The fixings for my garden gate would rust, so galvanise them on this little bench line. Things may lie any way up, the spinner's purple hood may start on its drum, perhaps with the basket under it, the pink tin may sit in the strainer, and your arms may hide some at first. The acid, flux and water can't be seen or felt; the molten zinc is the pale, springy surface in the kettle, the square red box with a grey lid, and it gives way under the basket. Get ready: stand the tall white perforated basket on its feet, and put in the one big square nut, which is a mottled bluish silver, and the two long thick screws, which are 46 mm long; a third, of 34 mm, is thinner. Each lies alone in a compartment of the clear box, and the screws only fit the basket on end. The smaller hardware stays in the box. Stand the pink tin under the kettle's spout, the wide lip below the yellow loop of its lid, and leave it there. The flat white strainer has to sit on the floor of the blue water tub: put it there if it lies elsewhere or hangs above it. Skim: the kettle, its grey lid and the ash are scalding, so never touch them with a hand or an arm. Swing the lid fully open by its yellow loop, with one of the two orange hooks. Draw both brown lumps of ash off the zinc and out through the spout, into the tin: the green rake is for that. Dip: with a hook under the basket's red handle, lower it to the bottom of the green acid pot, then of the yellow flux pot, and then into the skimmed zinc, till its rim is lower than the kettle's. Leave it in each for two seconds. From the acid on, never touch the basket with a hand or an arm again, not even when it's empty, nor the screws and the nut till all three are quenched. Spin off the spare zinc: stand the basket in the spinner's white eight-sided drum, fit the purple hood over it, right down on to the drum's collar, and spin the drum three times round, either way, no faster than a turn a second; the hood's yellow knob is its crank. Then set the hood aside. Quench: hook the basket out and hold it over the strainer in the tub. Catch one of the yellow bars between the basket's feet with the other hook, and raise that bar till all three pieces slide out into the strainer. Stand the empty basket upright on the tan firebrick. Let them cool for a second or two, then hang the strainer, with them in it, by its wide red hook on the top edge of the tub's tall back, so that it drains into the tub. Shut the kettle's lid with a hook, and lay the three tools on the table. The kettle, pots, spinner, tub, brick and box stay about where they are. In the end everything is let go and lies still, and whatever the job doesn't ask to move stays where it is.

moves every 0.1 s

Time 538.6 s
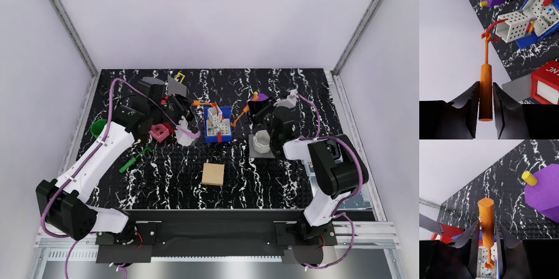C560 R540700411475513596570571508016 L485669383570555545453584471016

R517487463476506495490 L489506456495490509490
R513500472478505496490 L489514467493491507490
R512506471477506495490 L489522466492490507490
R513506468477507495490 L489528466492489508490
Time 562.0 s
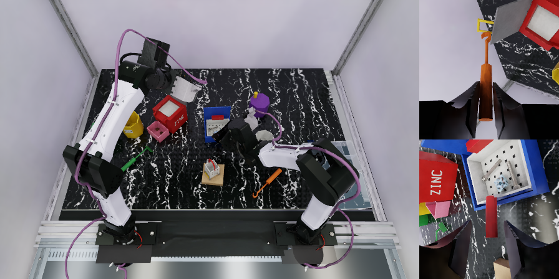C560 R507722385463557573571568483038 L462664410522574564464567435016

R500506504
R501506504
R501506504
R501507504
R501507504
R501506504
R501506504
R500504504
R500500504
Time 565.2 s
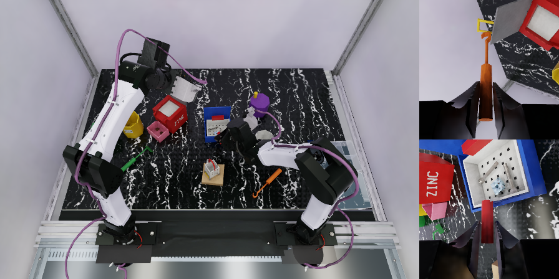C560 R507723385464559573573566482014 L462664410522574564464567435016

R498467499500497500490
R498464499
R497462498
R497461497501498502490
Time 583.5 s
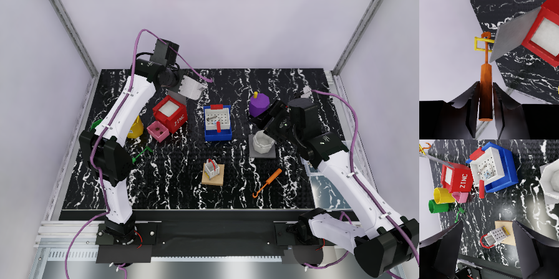C560 R539679371463555575572568485060 L466675419521577561463564432016

L500498500
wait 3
L500494498501500500490
L499488497503500499490
L499485497503500499490
L499482496504500499490
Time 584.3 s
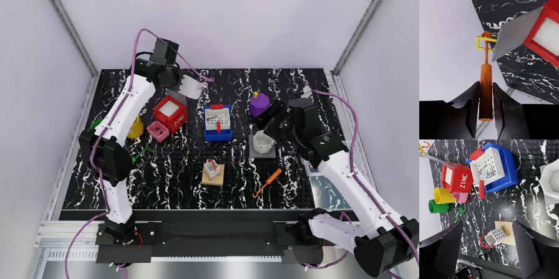C560 R539679371463555575572568485060 L466674420521576562463565433016

L499480495504500498490
L499479494504500498490
L499478494505500498490
L499475493505500498490
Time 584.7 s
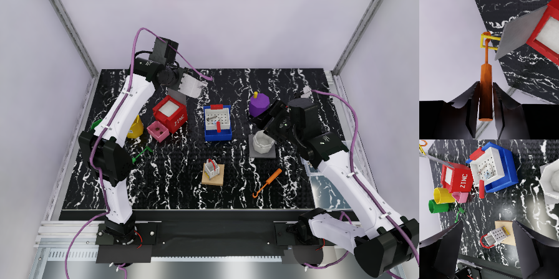C560 R539679371463555575572568485060 L466672420522575563464566434016

L499480493504500498490
L498485495503500499490
L498487495
L499488495
L499488495
L499488495
L499488495
L499488495
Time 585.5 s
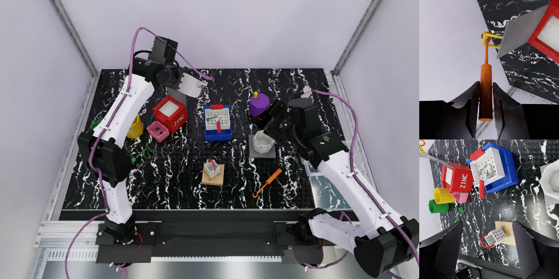C560 R539679371463555575572568485060 L466671420522574563464567435016

L499488495
L499491496
L499496498
hold
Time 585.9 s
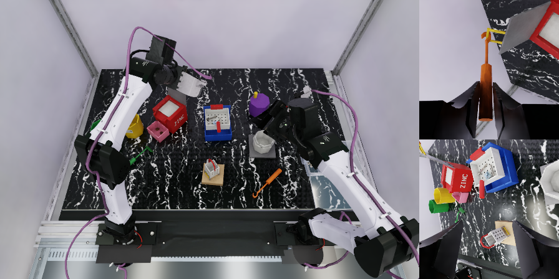C560 R539679371463555575572568485060 L466668418522573565464568436016

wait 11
L497502496499500500490
L495503490497500501490
L490500486497499501490
L486497482496498502490
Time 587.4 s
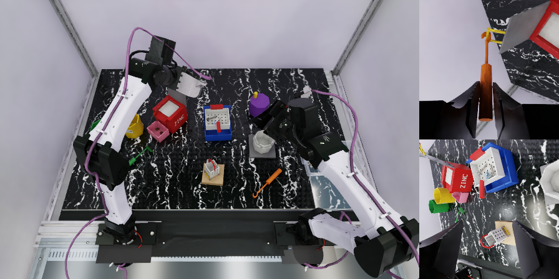C560 R539679371463555575572568485060 L465667417523573565464568436016

L483498479496498502490
L482499477495498502490
L482500475496500501490
L481500475497501501490
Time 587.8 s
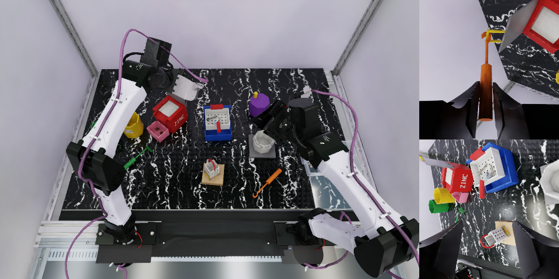C560 R539679371463555575572568485060 L462665412522573564464567435016

L478502473
L477504473499501500490
L477508473
L477511473
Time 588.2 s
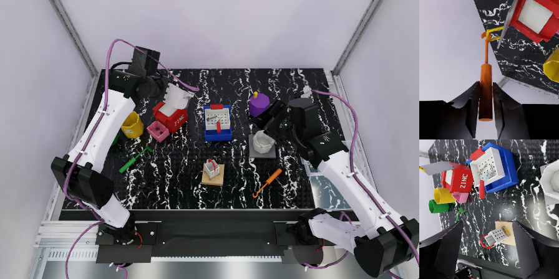C560 R539679371463555575572568485060 L455666403522573565465568435016

L479514475
L480516477
L481518479
L482521481500502501490
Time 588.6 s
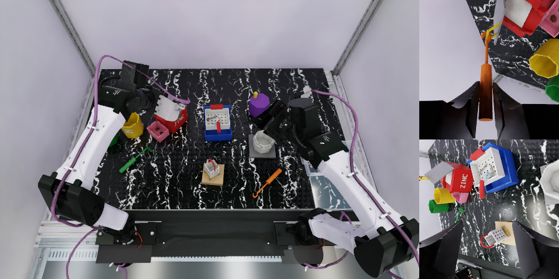C560 R539679371463555575572568485060 L449670395522573565466568435016

L483524483
L484526484501501501490
L486529486
L487532488
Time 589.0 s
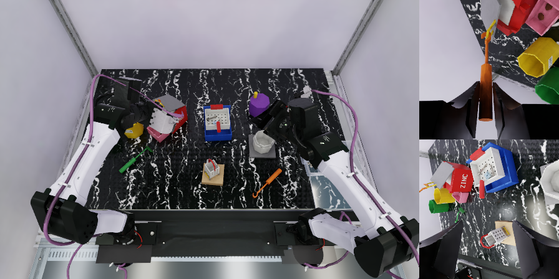C560 R539679371463555575572568485060 L445676390522572566466569437016

L489532490497501501490
L491532492496501501490
L494529494496501501490
L496528495496502501490
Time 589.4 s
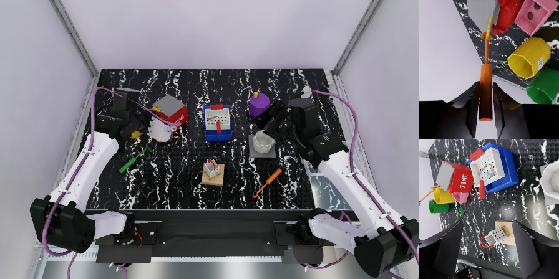C560 R539679371463555575572568485060 L442683387521571567466569436016

L498525496496502501490
L498522498496502501490
L499521499496502501490
L500521499496502500490
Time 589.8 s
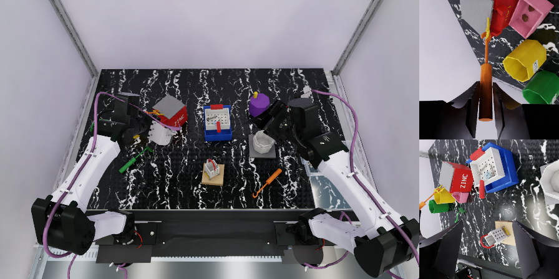C560 R539679371463555575572568485060 L442688387521572566465569436016

L500519499496501500490
L500518499497501500490
L501518500497502500490
L501517500497502500490
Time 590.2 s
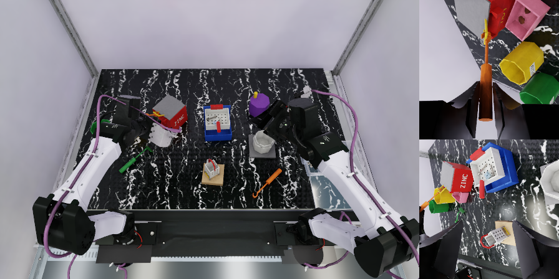C560 R539679371463555575572568485060 L442691387521572566465569436016

L500513500497501500490
L500510499497501500490
L500510499496501500490
L500510499496501500490
L500510499496501500490
L500510499496501500490
L500510499496501500490
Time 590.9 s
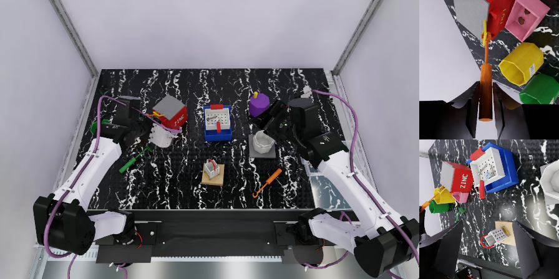C560 R539679371463555575572568485060 L442692387521572566466569436016

L500510499497501500490
L501509499497501501490
L500507498
L500505498
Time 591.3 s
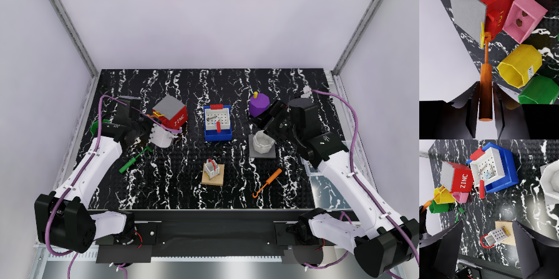C560 R539679371463555575572568485060 L442693387522573565465568435016

L500503498
L500503498
L500502498
L499502498
L499502498
L499502498
L499502498
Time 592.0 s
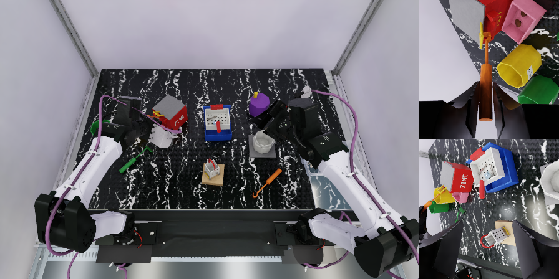C560 R539679371463555575572568485060 L442693387521573564465567435016

L499501499
L499501499
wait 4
L498499497499499500490
L496499493
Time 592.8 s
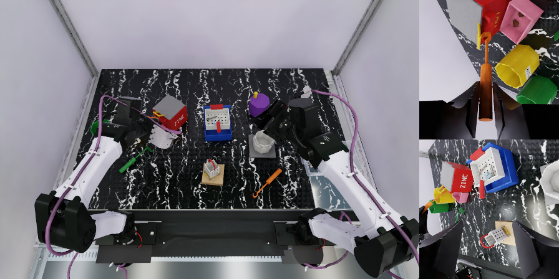C560 R539679371463555575572568485060 L442694386521574563464566434016

L495498491498499500490
L494497490
L494494489499499500490
L494493490
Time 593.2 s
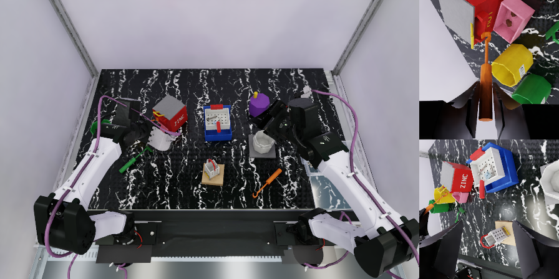C560 R539679371463555575572568485060 L441695384520576561464564432016

L494493490499499500490
L494494490
L495494493
L498493497
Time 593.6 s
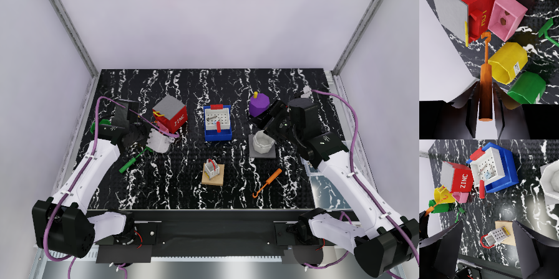C560 R539679371463555575572568485060 L440695382520578560464563431016

L499493499
L499493500
L499493500
L499493500
L499492501
L499493501
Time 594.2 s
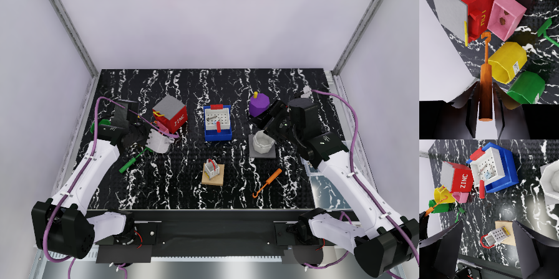C560 R539679371463555575572568485060 L440695381520578560464563431016

L499494501
L500495502
L500495502
L501496502
L501496502
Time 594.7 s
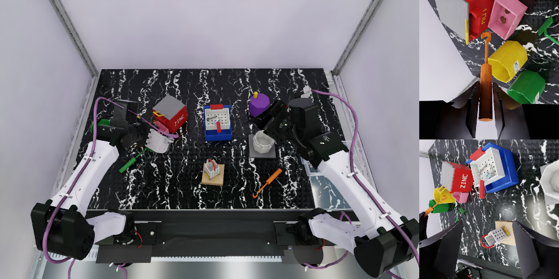C560 R539679371463555575572568485060 L439694381520577560465563431016

L501496502
L501497501
hold
hold
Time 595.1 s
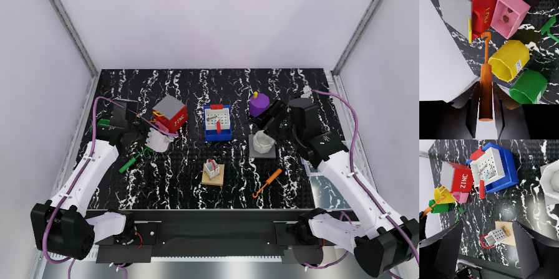C560 R539679371463555575572568485060 L439693382520577561465564431016

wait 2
L498497494502500499490
L495493489505499499490
L493487483508499498490
L491487478509498498490
L497490476505497492490
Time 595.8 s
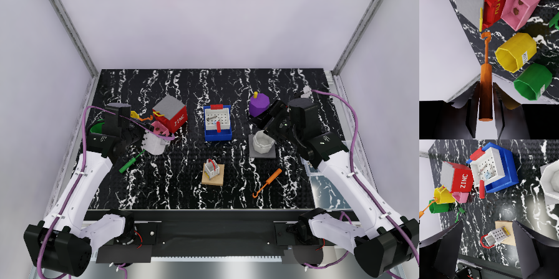C560 R539679371463555575572568485060 L438685377521569570467572439016

L504492478501497485490
L512498484495497479490
L517503489490497475490
L521507494487497474490
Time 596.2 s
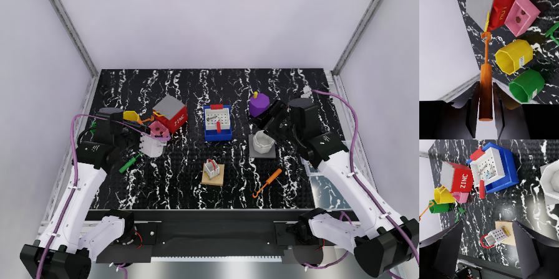C560 R539679371463555575572568485060 L439682373529565570481576438016

L523505496487497473490
L524506498488497472490
L524507499488497472490
L523511499488497472490
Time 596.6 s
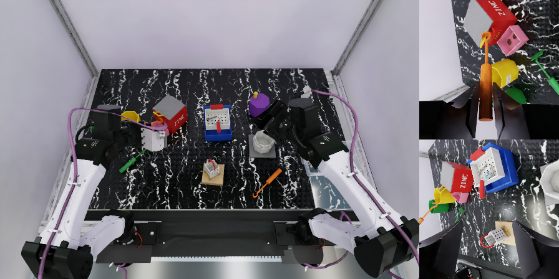C560 R539679371463555575572568485060 L444682372540563566498573431016

L524515501488497472490
L524515502490497472490
L524519503490498472490
L524523502490498472490
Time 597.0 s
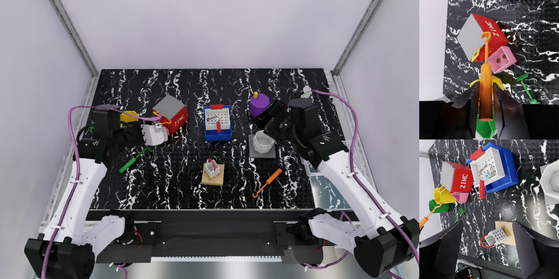C560 R539679371463555575572568485060 L449684372553557563519564426016

L523522503490498471490
L524523503491498471490
L524523503492498471490
L523524503493498472490
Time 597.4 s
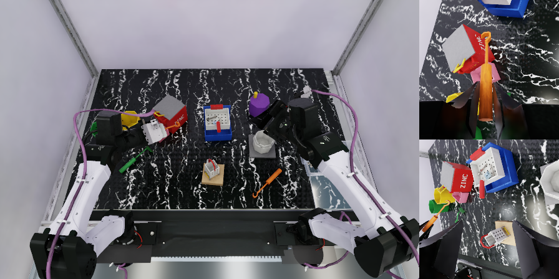C560 R539679371463555575572568485060 L454691372563549561536551422016

L522524504494498472490
L521522505495498471490
L521523506496499471490
L521525505496499471490
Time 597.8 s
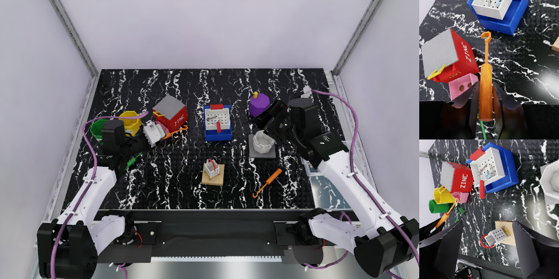C560 R539679371463555575572568485060 L459700373571537561550535421016

L520526503496499472490
L519528499496500474490
L518529497496500477490
L515522496497501481490
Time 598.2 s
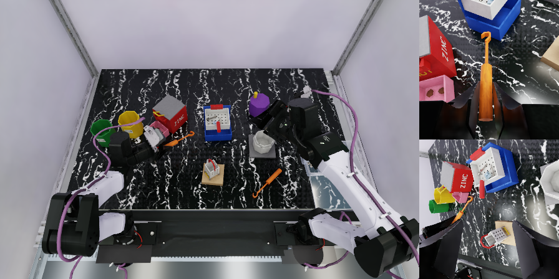C560 R539679371463555575572568485060 L463712372575528560558517420016

L513517494498501486490
L511511493500502489490
L510512491500503492490
L509515489498503494490
